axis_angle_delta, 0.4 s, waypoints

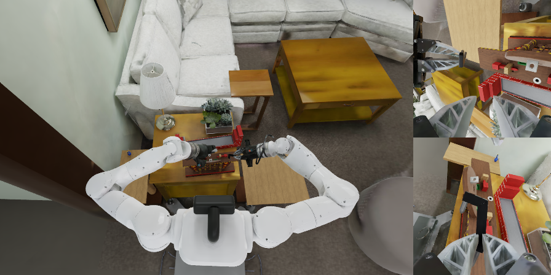R 415 -145 283, 15 74 -66, 95 6 29, 10. L 410 -17 351, 32 -61 -72, 0 76 -65, 20. Camera -98 8 1389, 50 1 -87, 0 -100 -1

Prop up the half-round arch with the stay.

right position: 0.2 3.3 1.1; rotation: 0.69 0.29 -0.66 4.4; gripper: 0.0
left position: 0.0 -0.8 0.8; rotation: 0.29 -0.68 -0.68 7.1; gripper: 2.1
